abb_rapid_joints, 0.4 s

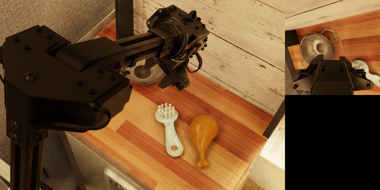R joints 0 20 13 25 55 -2, 348 57 56, 6 33 -94, -19 -92 -34, 29. Camera 16 -163 611, 43 33 -84, 61 -79 0
MoveAbsJ [0.5,20.1,13.2,25.1,54.6,-2.1], vmax, fine, tool0;
g_MoveTo 29.0;

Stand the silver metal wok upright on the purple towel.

MoveAbsJ [-0.1,20.4,12.4,25.5,54.9,-3.1], vmax, fine, tool0;
g_MoveTo 28.2;
